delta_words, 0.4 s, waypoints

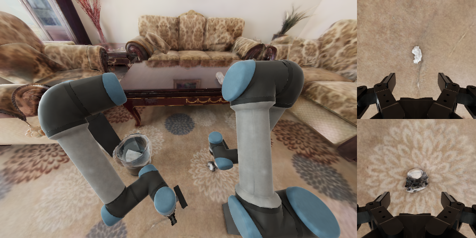R 289 764 365, 25 97 5, 17 0 -98, 85. L -41 748 65, 0 100 0, 48 0 -88, 70. Camera 957, 1 70 71, 100 -1 0

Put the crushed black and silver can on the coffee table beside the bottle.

R down 40 near 4 cw 1 open 1 L right 1 down 44 near 1 ccw 1 open 1
